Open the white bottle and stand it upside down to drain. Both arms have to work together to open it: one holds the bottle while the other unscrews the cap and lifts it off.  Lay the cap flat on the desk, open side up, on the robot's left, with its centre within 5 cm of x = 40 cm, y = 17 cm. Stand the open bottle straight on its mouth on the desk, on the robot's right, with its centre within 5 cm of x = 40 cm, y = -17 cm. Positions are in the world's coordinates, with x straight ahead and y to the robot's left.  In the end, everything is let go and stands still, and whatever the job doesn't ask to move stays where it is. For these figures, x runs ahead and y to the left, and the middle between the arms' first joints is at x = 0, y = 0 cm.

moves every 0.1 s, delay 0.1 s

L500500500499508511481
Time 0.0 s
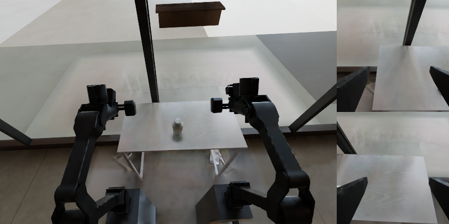C551 R564628368497565576600500505087 L440625362499562579600499503086

L500500500499515521481
L500500500499525534494
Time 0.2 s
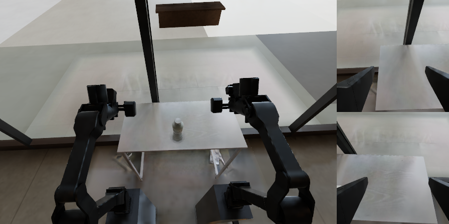C551 R564628368497565576600500505086 L440625362499562578599513492059

L500500500498530542508
L500499500498533546500
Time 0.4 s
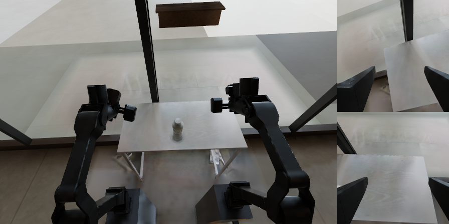C551 R564628368497565576600500505086 L440625362499562578588538471065

L500498500498533546500
L500499500498533545500
